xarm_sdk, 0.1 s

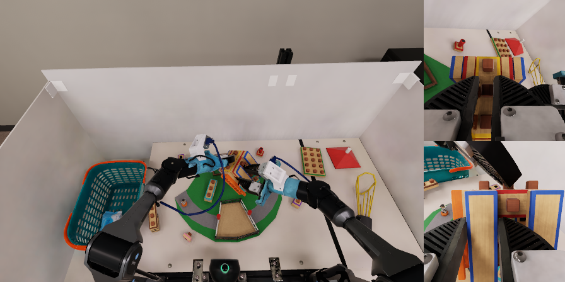R 307 -42 224, 51 76 -40, 86 -50 13, 31. L 368 8 245, 45 -79 -41, -47 -61 64, 13. Camera -80 70 905, 63 0 -78, -2 -100 -1
right.set_servo_cartesian([307.0, -42.5, 224.1, 161.7, -64.8, 76.4])
right.set_gripper_position(288)
left.set_servo_cartesian([368.1, 8.3, 245.4, 123.0, -40.3, 7.2])
left.set_gripper_position(117)

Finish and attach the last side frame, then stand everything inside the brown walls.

right.set_servo_cartesian([304.7, -43.0, 227.3, 160.9, -65.1, 77.5])
right.set_gripper_position(0)
left.set_servo_cartesian([368.5, 10.6, 241.4, 123.8, -40.2, 6.9])
left.set_gripper_position(0)
